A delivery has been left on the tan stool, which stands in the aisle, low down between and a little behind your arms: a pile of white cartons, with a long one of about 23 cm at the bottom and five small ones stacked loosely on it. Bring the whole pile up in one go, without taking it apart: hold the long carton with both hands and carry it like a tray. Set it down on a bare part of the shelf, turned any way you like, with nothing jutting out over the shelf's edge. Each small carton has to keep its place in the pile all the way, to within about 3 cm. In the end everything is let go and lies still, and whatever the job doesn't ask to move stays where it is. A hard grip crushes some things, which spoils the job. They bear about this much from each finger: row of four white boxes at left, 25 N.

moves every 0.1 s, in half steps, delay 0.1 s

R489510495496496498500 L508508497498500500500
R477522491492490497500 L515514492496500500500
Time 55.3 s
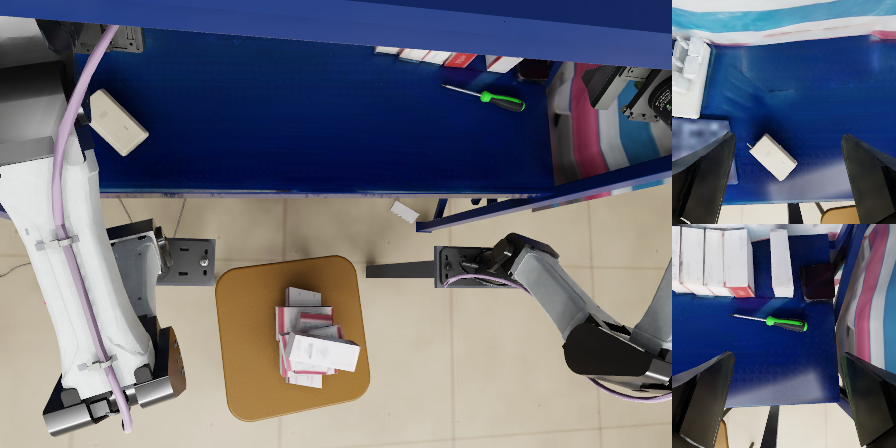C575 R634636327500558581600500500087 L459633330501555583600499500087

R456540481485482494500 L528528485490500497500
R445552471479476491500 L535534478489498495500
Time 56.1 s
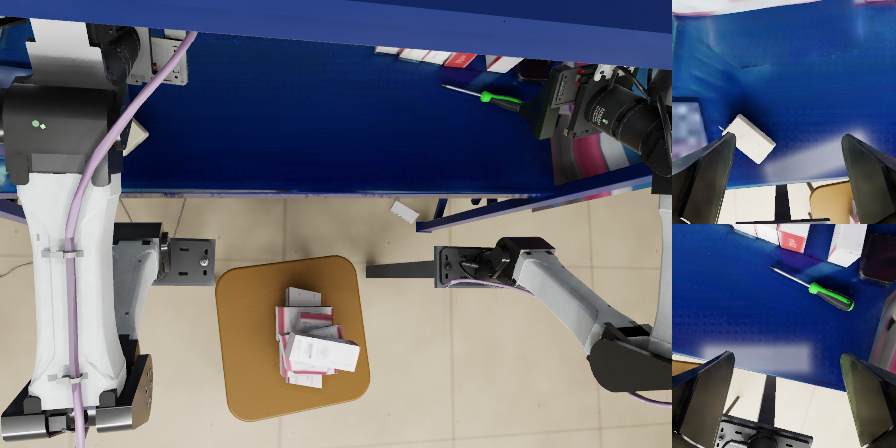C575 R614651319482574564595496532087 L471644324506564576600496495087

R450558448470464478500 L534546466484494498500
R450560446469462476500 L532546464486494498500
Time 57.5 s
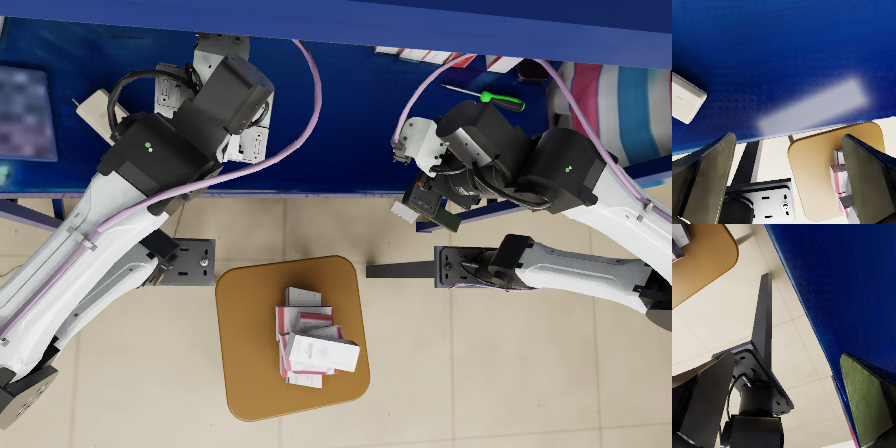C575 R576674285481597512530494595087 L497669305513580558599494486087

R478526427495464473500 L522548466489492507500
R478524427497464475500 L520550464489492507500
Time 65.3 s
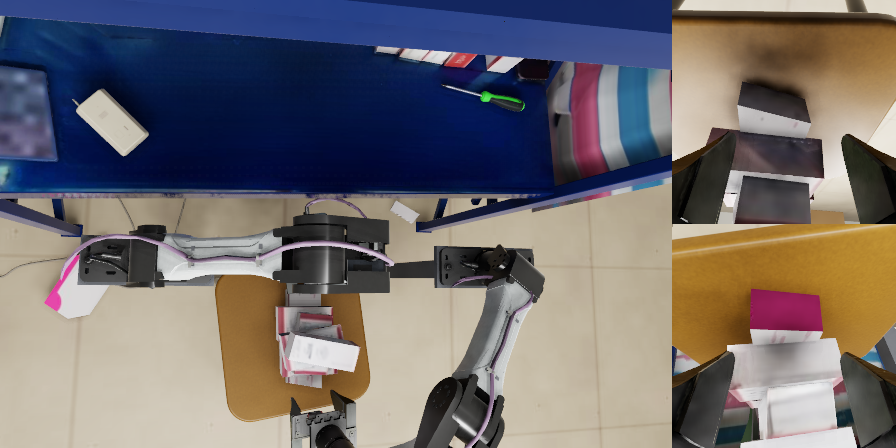C575 R548761188485597520401487492087 L547761251497600500599503514087

L486502498499500506500
L492500499
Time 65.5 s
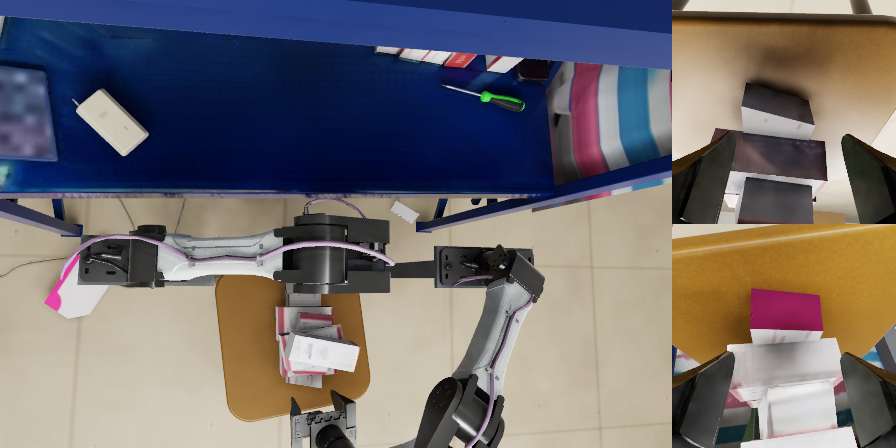C575 R548761188486597520401487492087 L546761251495600500599504514087

L494500499
L494500499
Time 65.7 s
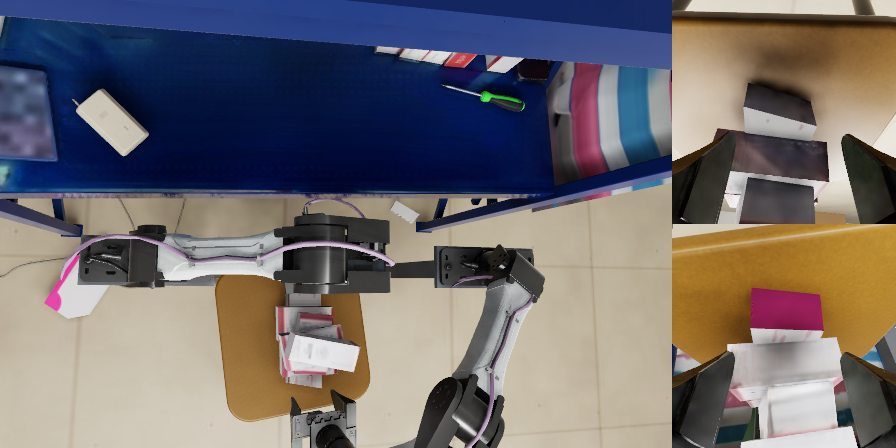C575 R548761188486597520401487492087 L546761251495600500599505514087

R496504504500500498500 L497504494
R495510507502502498500 L497510490500504502500
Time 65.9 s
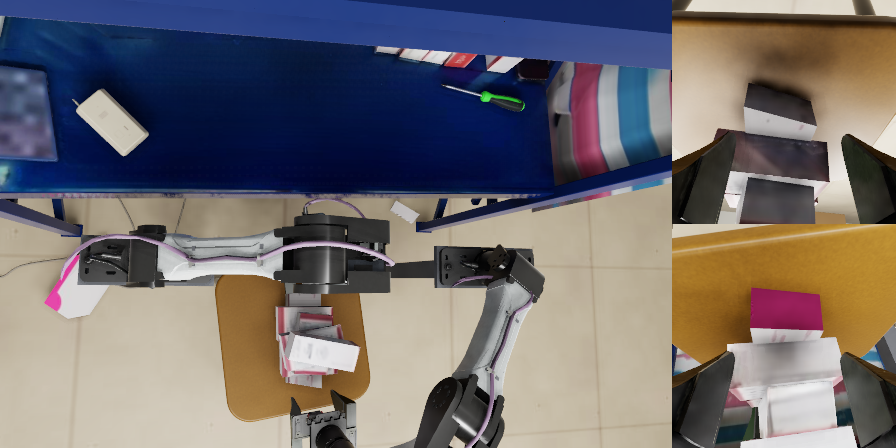C575 R548760188486597520401487492087 L545761251495600500599505514087

R495514509 L500512486
R496520516 L500514486500506502500
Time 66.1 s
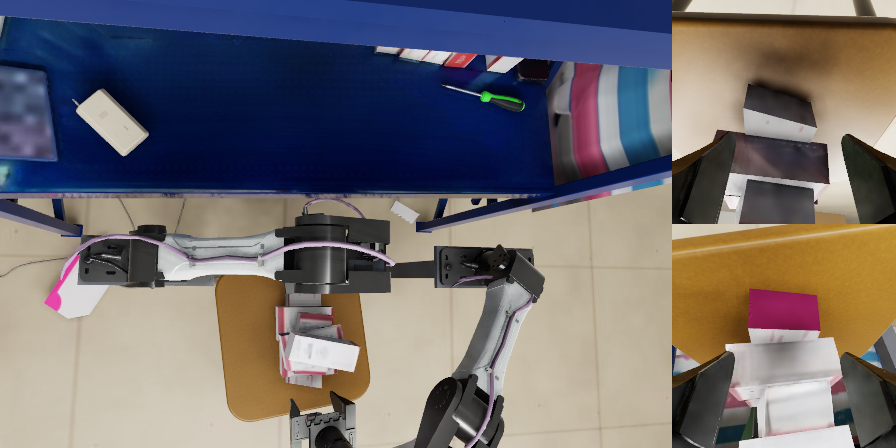C575 R547761187485597519401486492087 L545762251495600500599505514087

R500522520502504496500 L500512482500506502500
R498524520 L502512480500508500500
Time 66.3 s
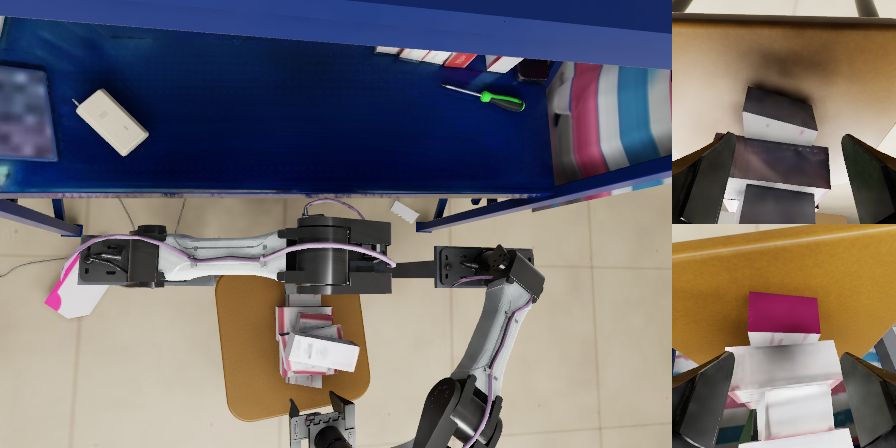C575 R547762188486597520401487492087 L546764250494600500599506512087

R496520518 L500510482500506500500
R494516513 L499506488
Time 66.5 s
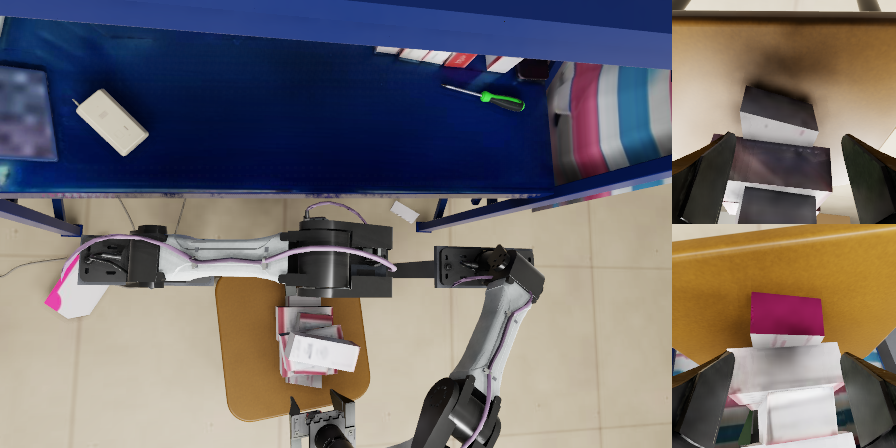C575 R548763188486597521401488492087 L546764249494600500599506511087

R493512509 L501502492
R493510507 L503500494
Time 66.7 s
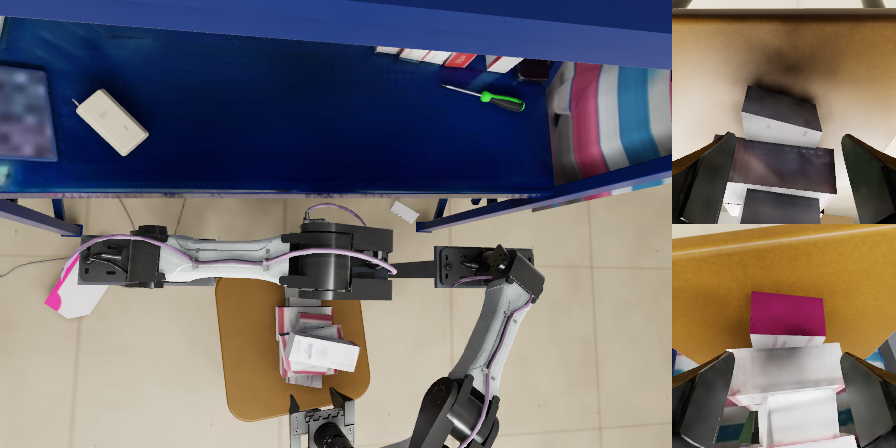C575 R548763189487597521401488492087 L545765249494600501599506511087

R495510507 L503500494
R495510507 L503500494
R495510507 L503500494
R495510507 L502500496
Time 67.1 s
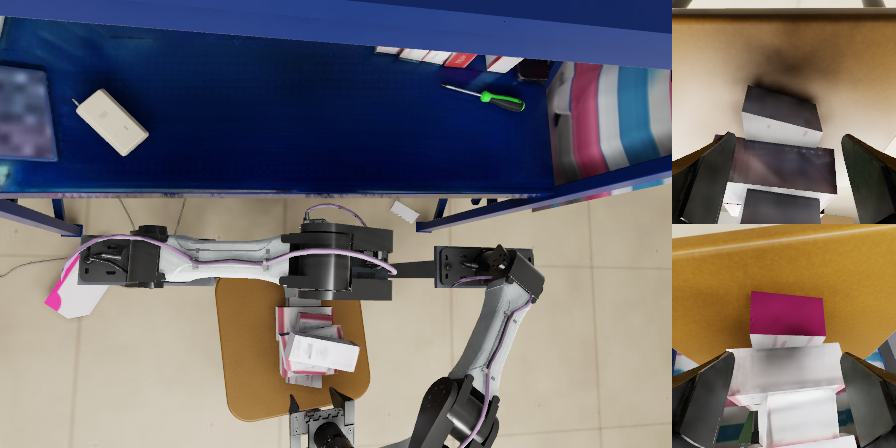C575 R547763189487597521401488492087 L545765248494600501599506510087

R495510507 L502500496
R495510505
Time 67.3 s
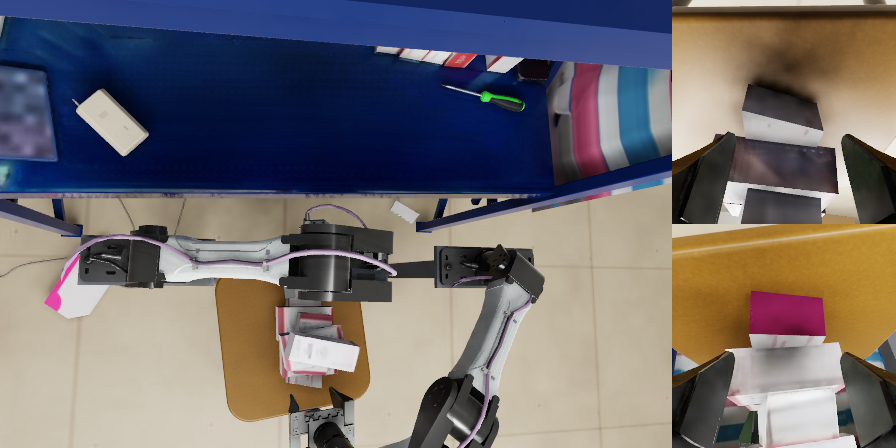C575 R547763189487597521401488493087 L545765248494600501599506510087

R498510502
R500506498
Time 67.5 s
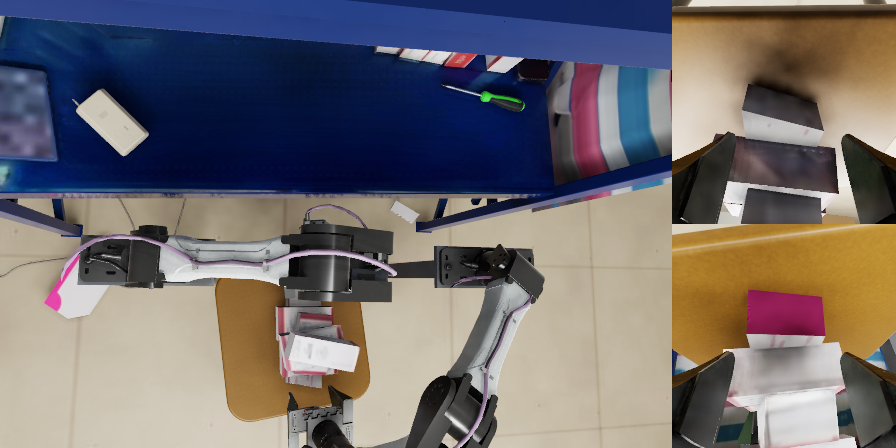C575 R547764190487597522401489493087 L545765248494600501599506510087

R498504496
R498502496
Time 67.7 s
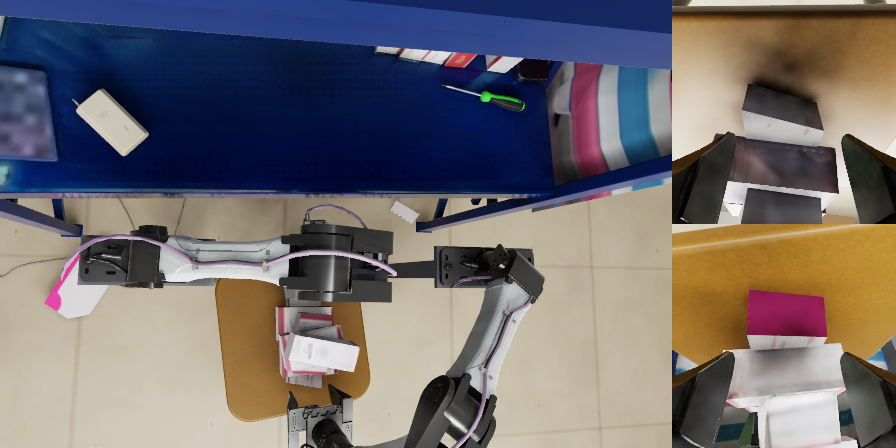C575 R547764190487597522401489493087 L545765248494600501599506510087

R499502494
R499502494
R498502496
R498502496
R498502496
R498502496
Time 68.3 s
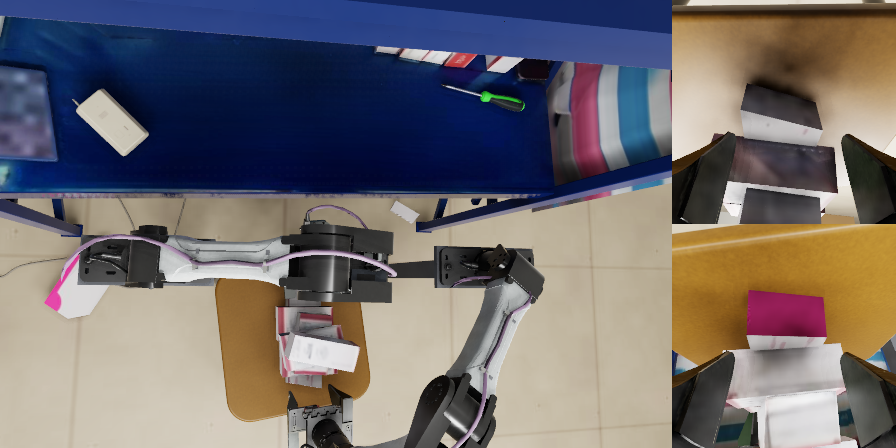C575 R547764190487597522401488493087 L546765248494600501599506510087

R498502496
R500502496
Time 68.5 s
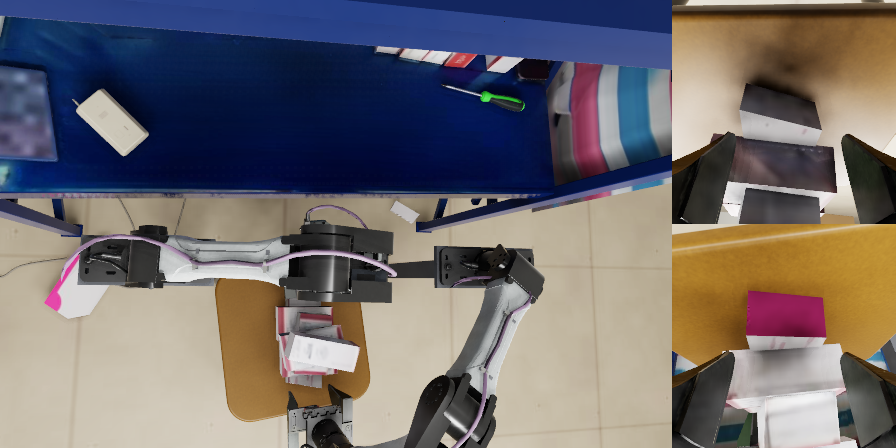C575 R547764190487597521401488493087 L546765248494600501599506510087

hold
hold
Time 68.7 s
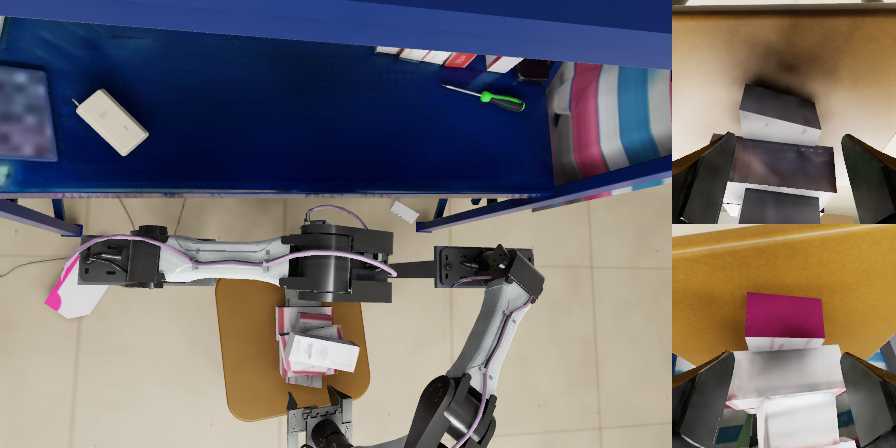C575 R547764190487597521401488493087 L546765248494600501599506510087

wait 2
R502508500502502498500 L500504498
R502512502 L503508494500502502500
R500518502 L503512492
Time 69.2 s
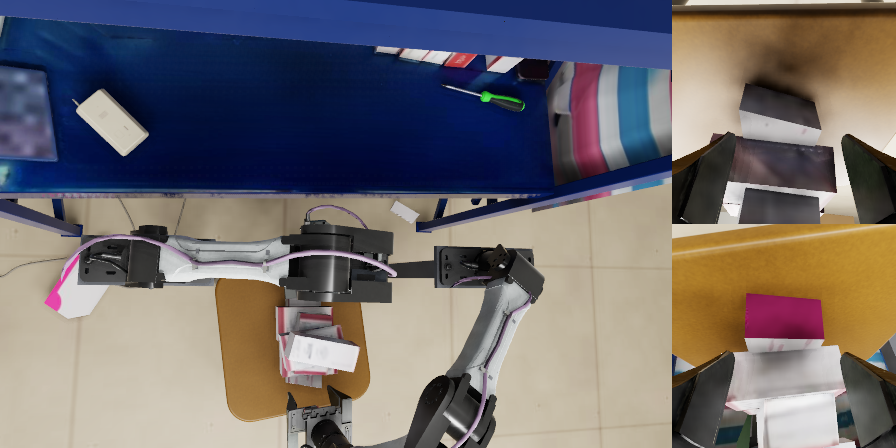C575 R546765189487597521401488493087 L546765248494600501599506510087

R501516506 L507516491500504502500
R498512502 L507514493
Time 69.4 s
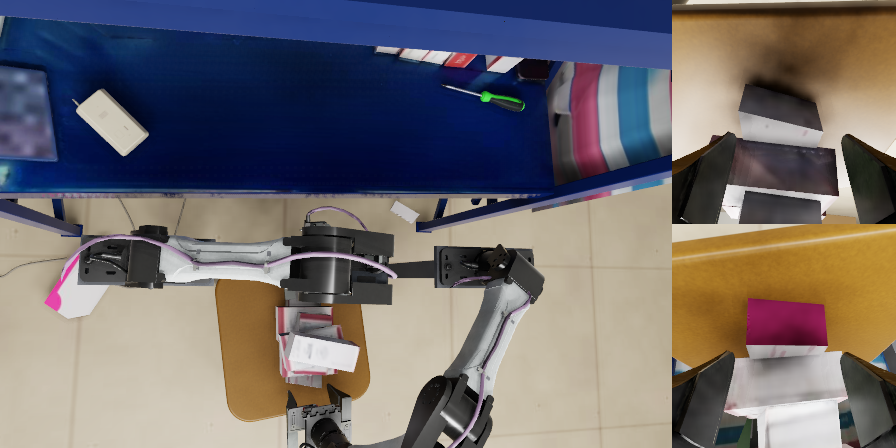C575 R547767190487597522401489493087 L546766247494600501599506509087

R492512499500504500500 L503512492500504502500
R486512496 L495512493
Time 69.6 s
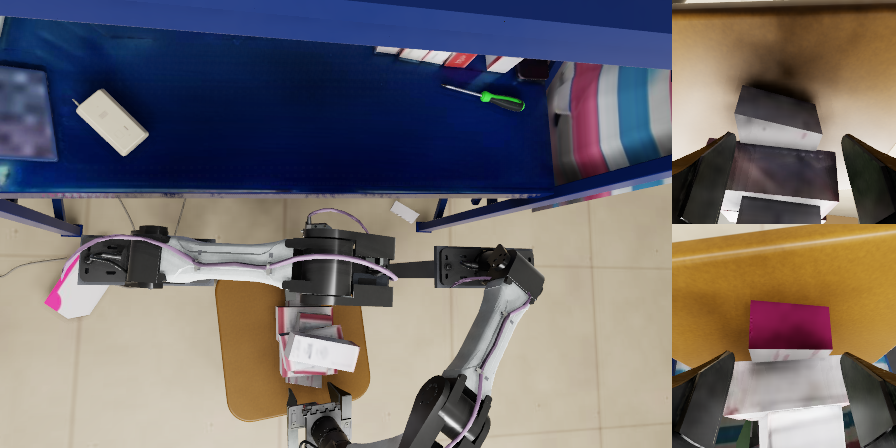C575 R547768191488597523401489493087 L546767246494600501599506508087

R484512498 L491512493500504504500
R486510502500506500500 L489514495500504504500
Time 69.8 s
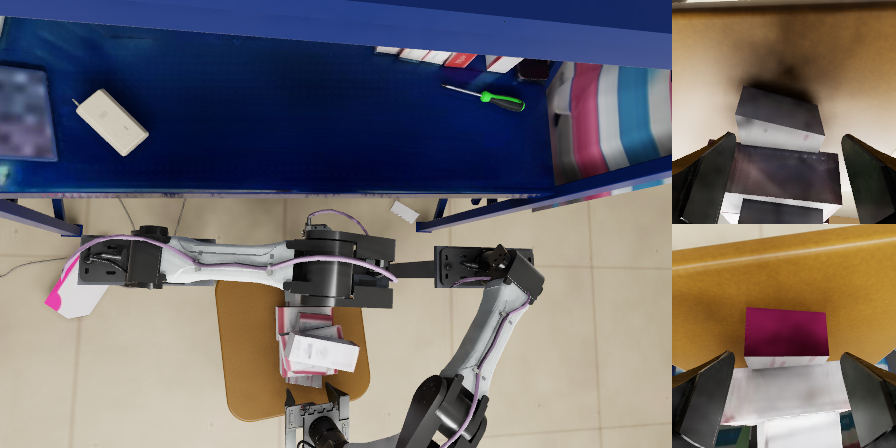C575 R546769190487597522401489494087 L545768246493600501599507507087

R488510503 L491514495500504504500
R492506499 L495510495
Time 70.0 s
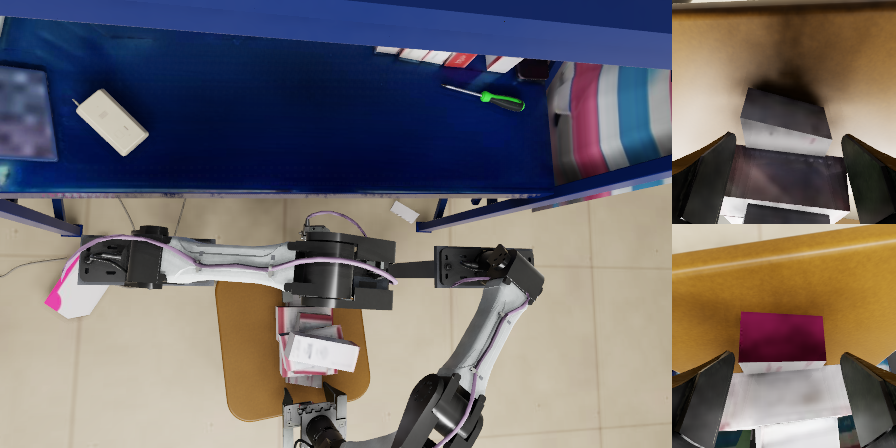C575 R545770190487597522401488495087 L544769245491600501599509507087

R497506506 L501510494
R499508510 L505512495500504502500
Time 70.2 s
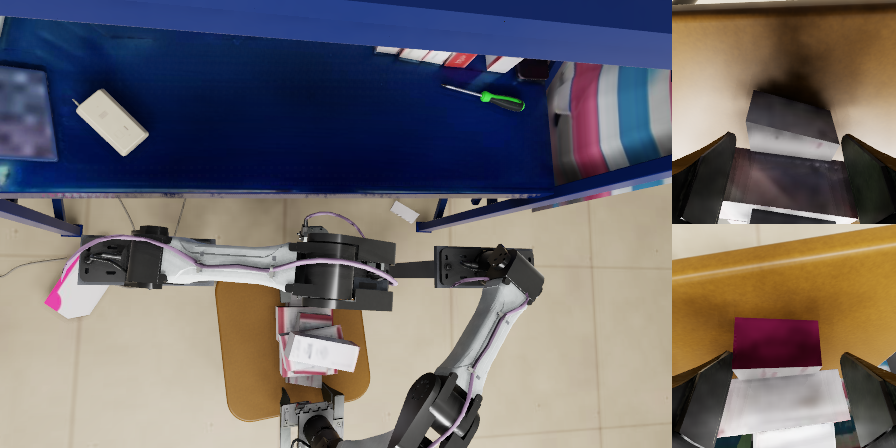C575 R544771190487597522401488495087 L543770245491600501599509506087

R501510512502504498500 L507514493
R498514514 L505514493
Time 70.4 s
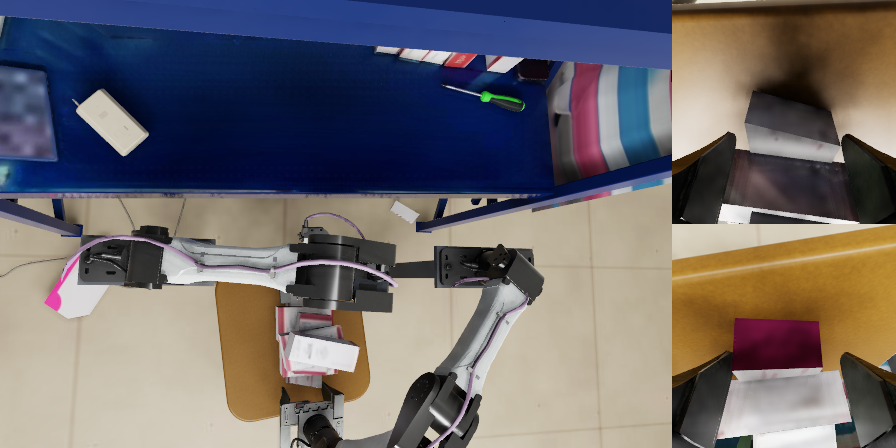C575 R544772192488597522401489496087 L544771244491600501599509506087

R499514512502504498500 L501512494
R499512512 L499512494500504502500
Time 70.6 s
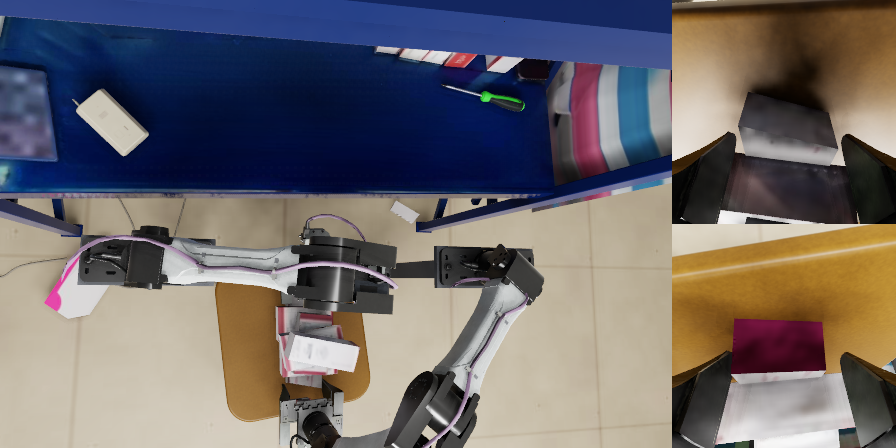C575 R544773193489597523401489496087 L544772244490600501599510505087

R497510510502504498500 L503514494
R497508510 L505516495
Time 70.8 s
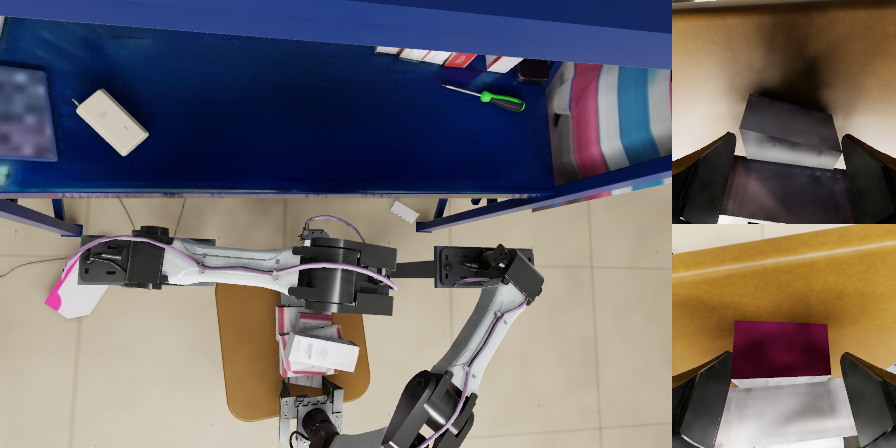C575 R545774194489597524401490497087 L543772244490599501599510505087

R499510512502504498500 L505516495
R503508512 L505514495500502502500
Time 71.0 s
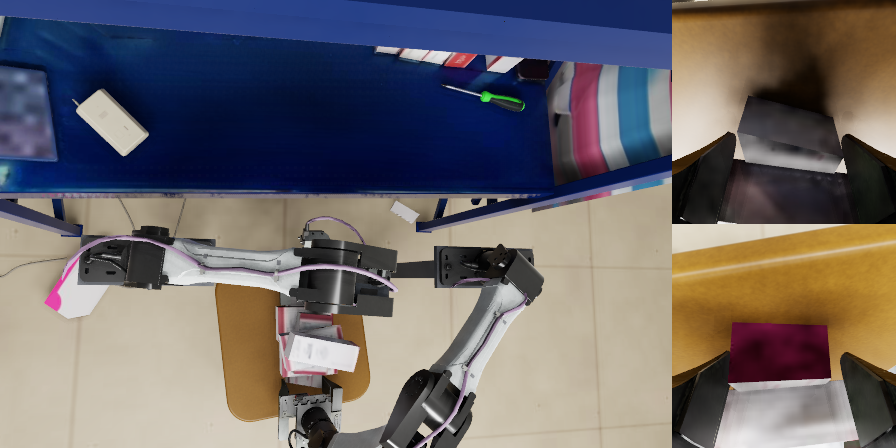C575 R544775195490596524401490498087 L543774243490599501599510504087

R504506515502504498500 L507514495
R504506515502504496500 L507514495500504502500
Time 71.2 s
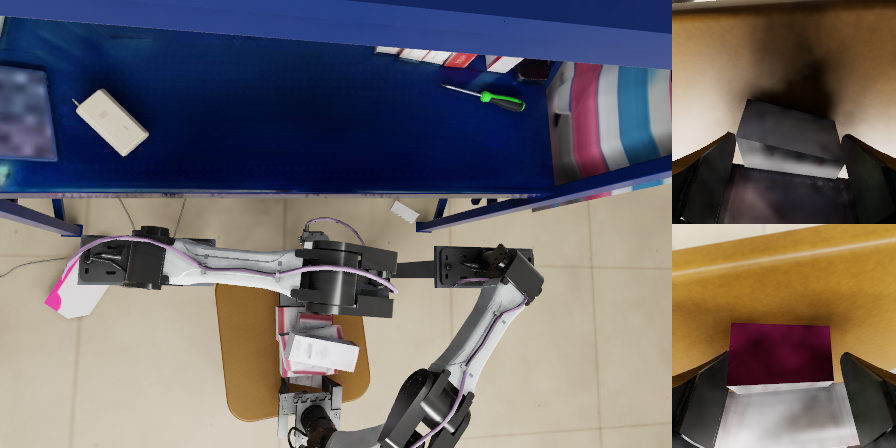C575 R544775195490596524400490498087 L544775243490599501599510504087

R506506517504504496500 L500512496
R508506515 L496508498
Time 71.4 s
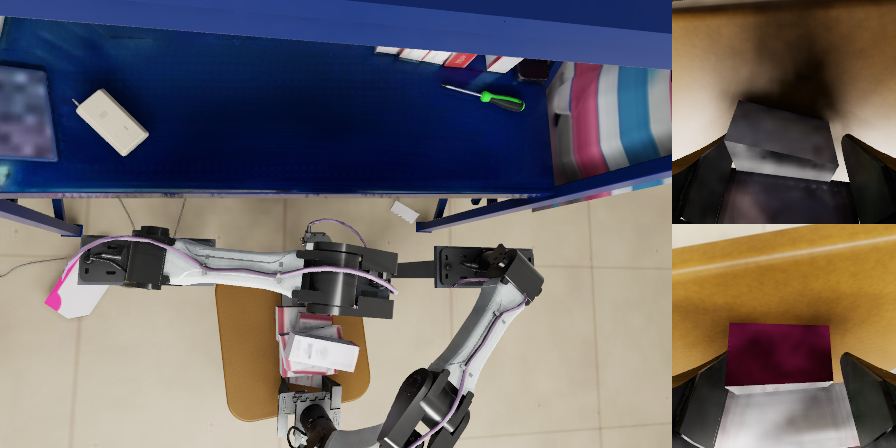C575 R544776196491596525400491499087 L545776242490599501599510503087

R509504511 L496504500
R507502507502502498460 L498502500500502502460
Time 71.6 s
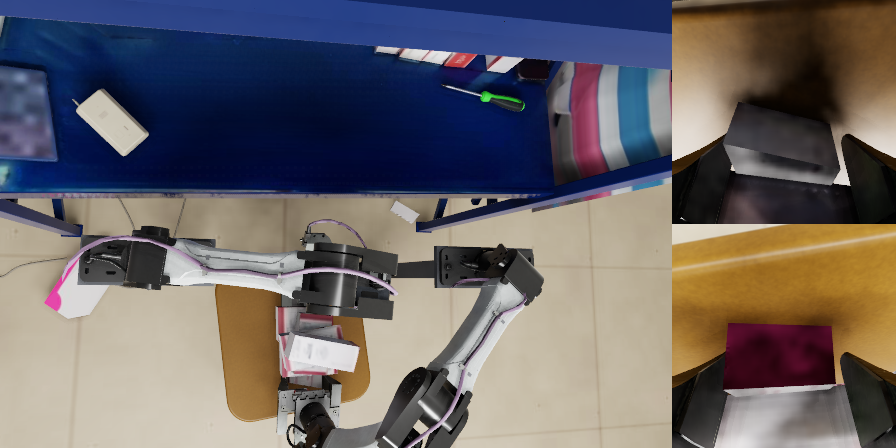C575 R544776196491596525400491499080 L544776242490599501599510503080

R505500507502502498460 L498502500500502502460
R505500507502502498460 L500502500500502502460
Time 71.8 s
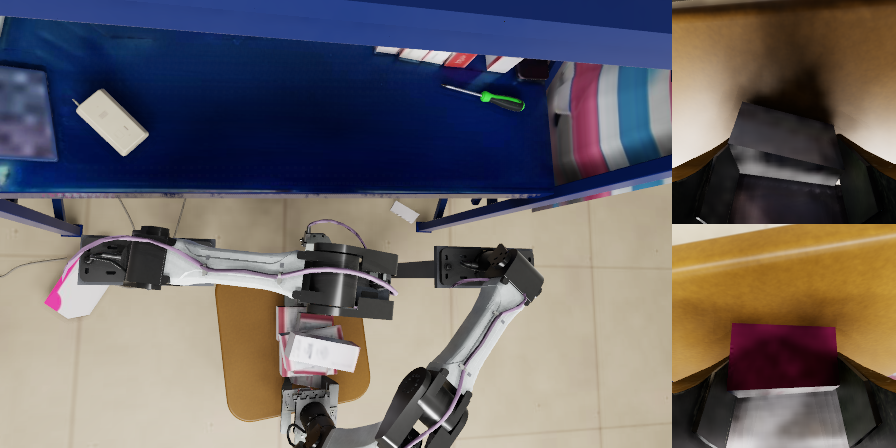C575 R545776196491596525400491499071 L544776242489599501599511503072

R505500507502502498460 L500502500500502502460
R505498507502502498460 L500502500500502500460
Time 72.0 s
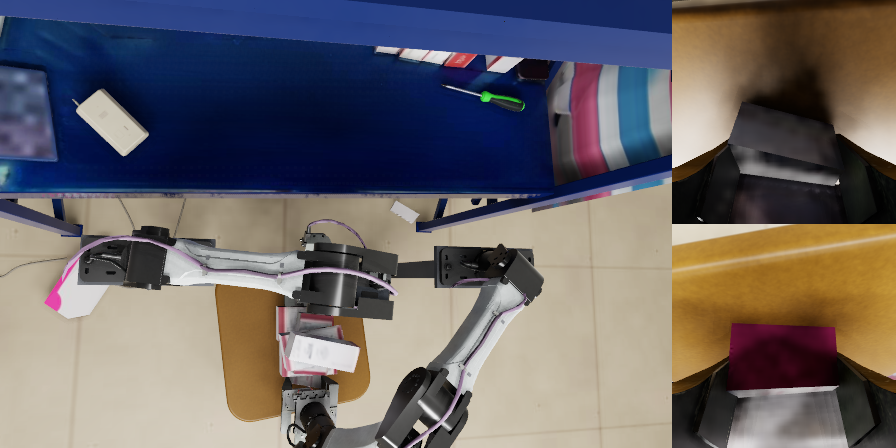C575 R545776196491596525400491499071 L544776242489599501599511503072

R505498507502502498460
R505500507
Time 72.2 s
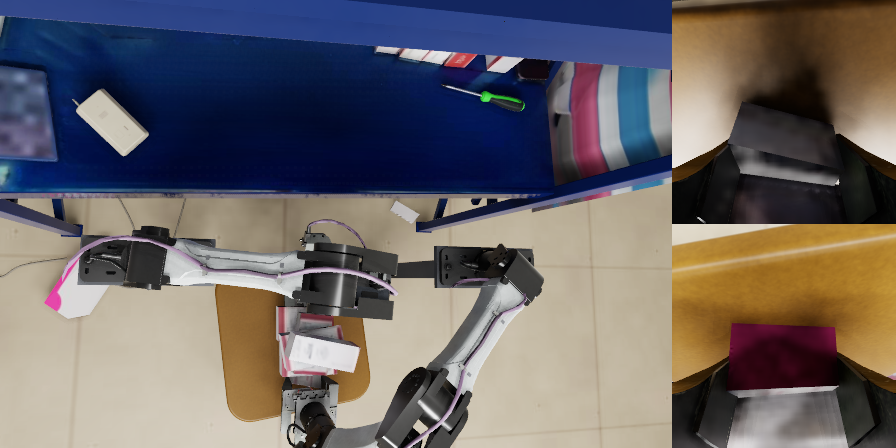C575 R545776196491596525400491499071 L544776242489599501599511503072

R505500507
R505500507
R505500507
R505500507
R505500507
R505500507
R505498507
R505500507
R505500507
R505498507
R505500507
R505498507
R505500507
R505500507
R505500507
R505498507
R505500507
R505498507
R505498507
R505500507
R505500507
R505498507
R505498507
R505490507 L500494500
R505482507 L500486500
R503460506 L500464498
R503440506 L500444498
R502398504504504498490 L498404498500504500490
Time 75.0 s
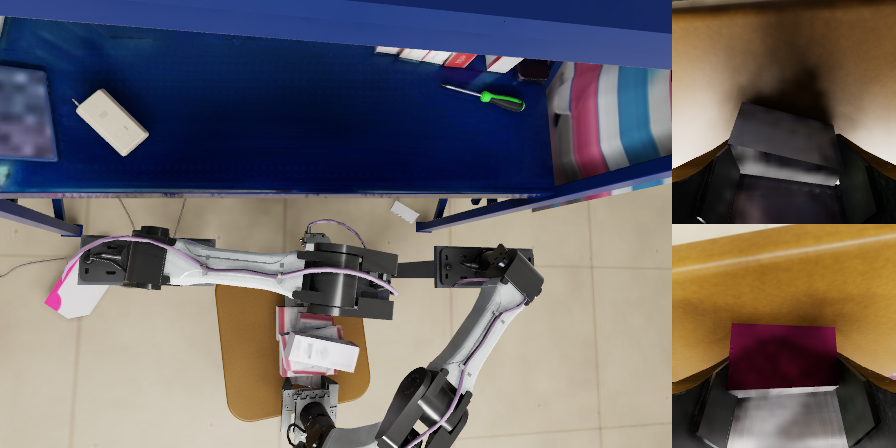C575 R545775197492597525400492498071 L545775243490599503599510504072

R496358502504508498490 L498364496498508500490
R486324498504510500490 L497334490496512500490
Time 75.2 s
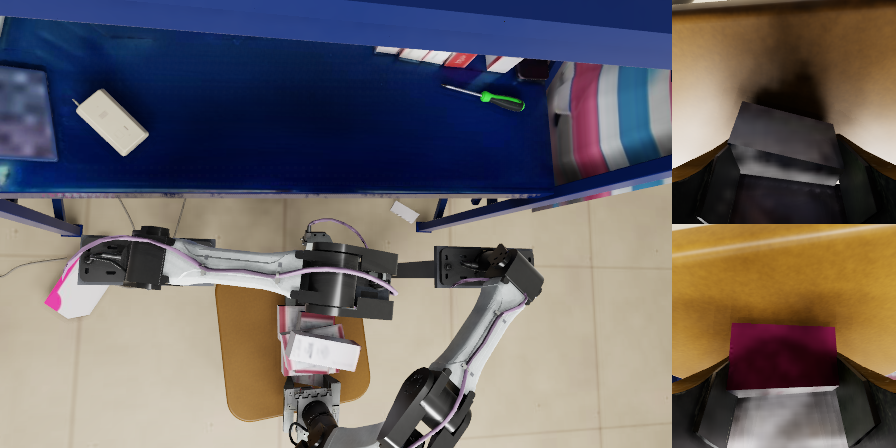C575 R545768197493596526400493499071 L545767243492600504600508503072

R486354496502510502490 L491368489496510504490
R484354498502508502490 L489370491496510504490
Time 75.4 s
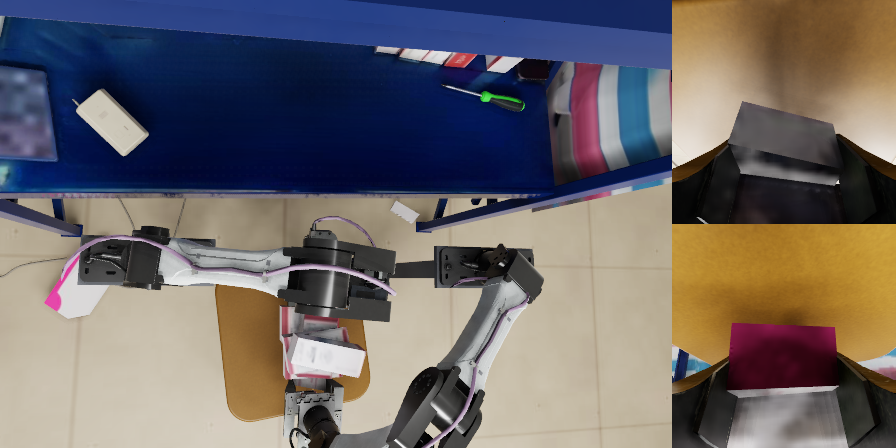C575 R544759197494596526400493501071 L545758243492600504600508500072

R483352504502508502490 L486370498496508504490
R481330510504508500490 L481348504496508502490
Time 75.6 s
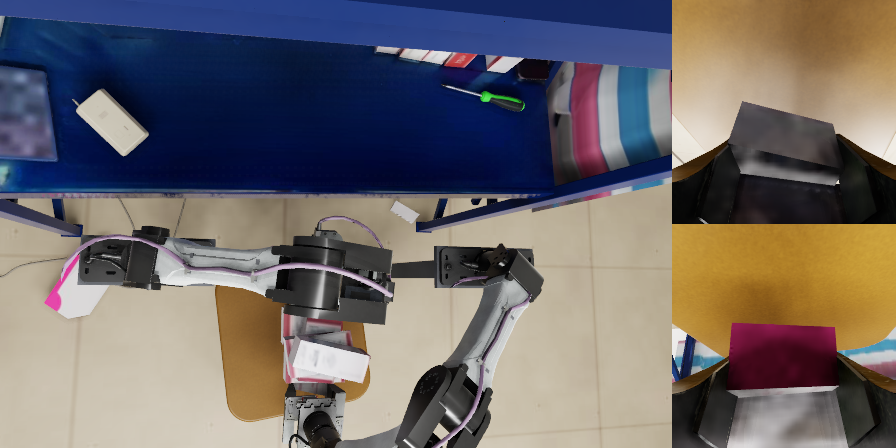C575 R544755197494596526400494503071 L545754243492600504600508499072

R483352508502506502490 L481372504496508504490
R480348518502506502490 L477370511494508503490
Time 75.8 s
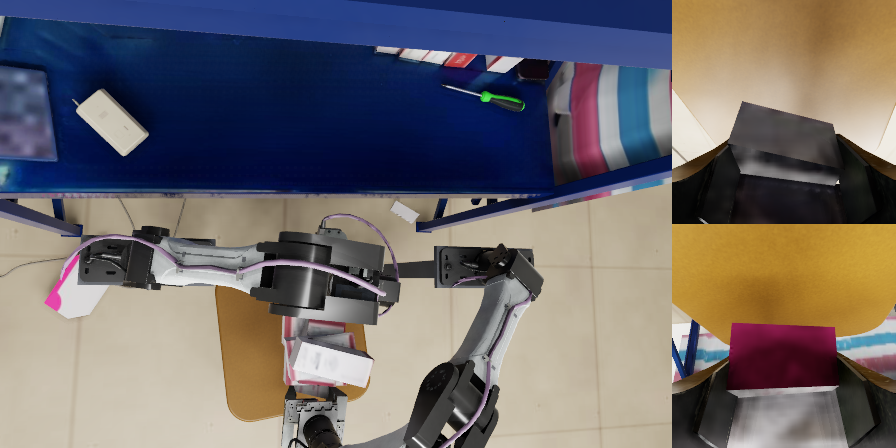C575 R543746197496596527400494504071 L545745243493600505600507497072

R477346525 L472370519494508503490
R471330541 L466354532494508503490
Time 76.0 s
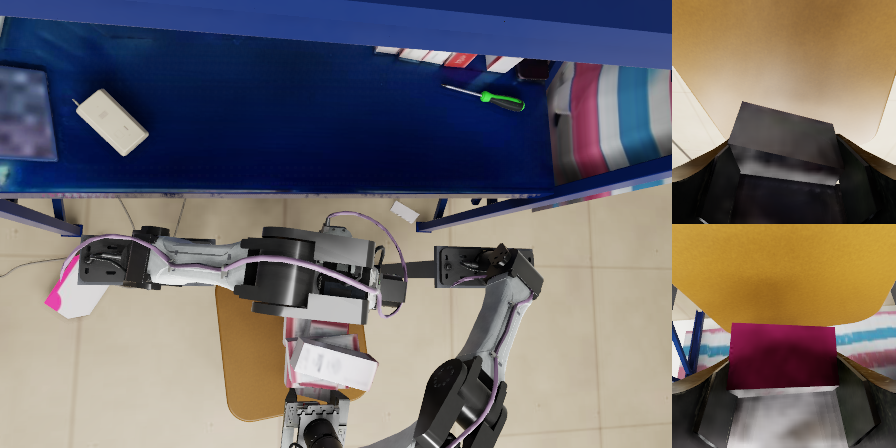C575 R542740199496596527400494506071 L545739244493600505600507495072

R476354533 L467378526493506505490
R475352537502500504490 L462378532493502505490
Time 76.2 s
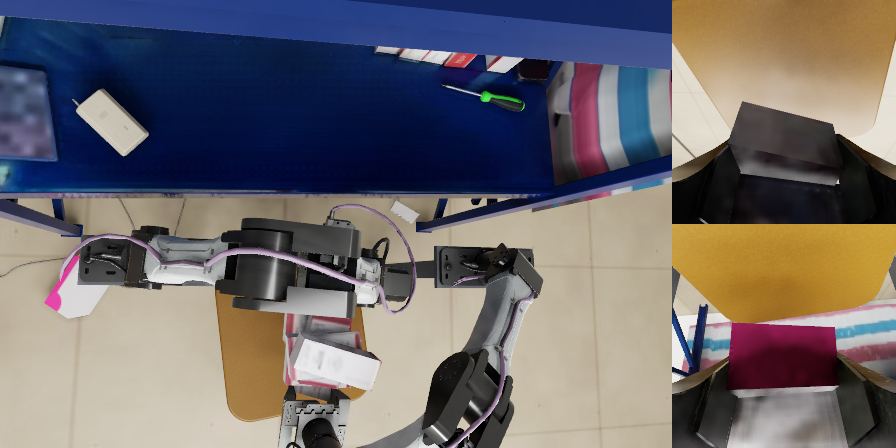C575 R540731202497596527401495509071 L544730247493600505599507493072

R472354549 L456382545493500505490
R468340565504496504490 L453368561493498505490
